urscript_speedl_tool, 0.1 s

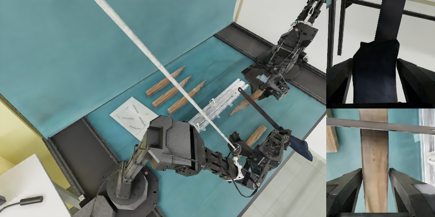R 356 633 491, -9 99 -6, -56 0 83, 27. L 392 614 307, 73 6 69, -10 -98 19, 45. Camera 792, 0 83 56, 100 0 0

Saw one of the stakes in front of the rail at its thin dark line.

speedl(in_tool([0.000, 0.000, 0.000, 0.00, 0.05, 0.03]), a=5) # right
rq_move(255) # right
speedl(in_tool([0.124, 0.034, 0.071, -0.05, 0.26, -0.02]), a=5) # left
rq_move(254) # left
